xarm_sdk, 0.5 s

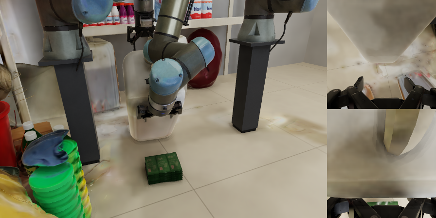R -152 107 220, 70 -10 -71, -12 -99 2, 88. L 141 77 410, 31 -3 -95, 11 99 0, 88. Camera -839 280 576, 88 -25 -42, -29 -96 -3
right.set_servo_cartesian([-152.1, 107.2, 220.3, 178.4, -45.1, -5.8])
right.set_gripper_position(850)
left.set_servo_cartesian([140.9, 76.6, 410.1, 179.8, 17.9, 173.8])
left.set_gripper_position(850)

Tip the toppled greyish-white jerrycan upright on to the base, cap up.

right.set_servo_cartesian([-122.8, 105.9, 247.2, 179.5, -41.3, -6.2])
left.set_servo_cartesian([141.0, 76.6, 410.1, 179.8, 17.9, 173.8])
